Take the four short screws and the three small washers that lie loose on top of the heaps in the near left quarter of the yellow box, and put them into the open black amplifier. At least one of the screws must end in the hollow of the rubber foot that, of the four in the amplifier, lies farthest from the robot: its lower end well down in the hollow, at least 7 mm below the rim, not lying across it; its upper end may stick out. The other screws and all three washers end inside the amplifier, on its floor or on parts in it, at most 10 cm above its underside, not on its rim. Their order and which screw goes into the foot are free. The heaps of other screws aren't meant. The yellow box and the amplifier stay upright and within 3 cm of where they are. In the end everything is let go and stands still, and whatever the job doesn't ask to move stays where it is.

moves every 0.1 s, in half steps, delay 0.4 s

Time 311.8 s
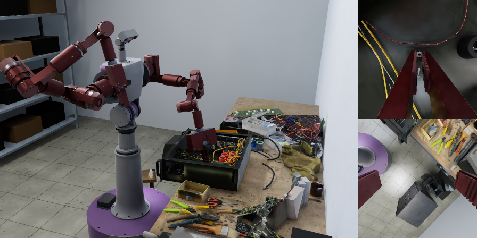C520 R443608591524597490535482408092e358578555 L535705644519595476420500440006e525618752

L498506501500500500514
L498502501500500500506
hold
hold
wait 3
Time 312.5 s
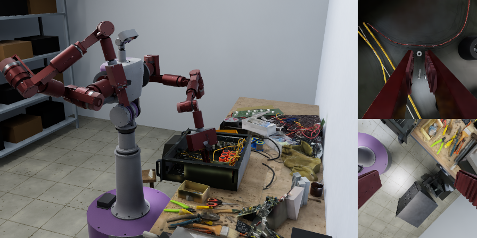C520 R443608591524597490535482408092e358578555 L535705644519595476420501440013e525618752

L502488506
L504478511
L510456533505506502500
L514434550508512505500
L518426562508514505500
L521426571508514505500
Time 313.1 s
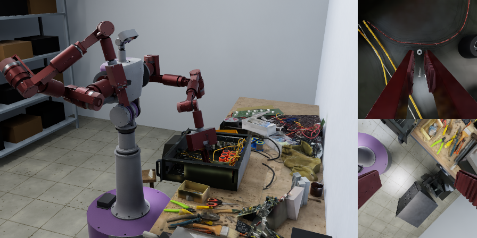C520 R443608591524597490535482408092e358578555 L535704645519595476420500440012e526617754

L523428575508512505500
L525430574508512504500
L523432577510514503500
L522434579510514505500
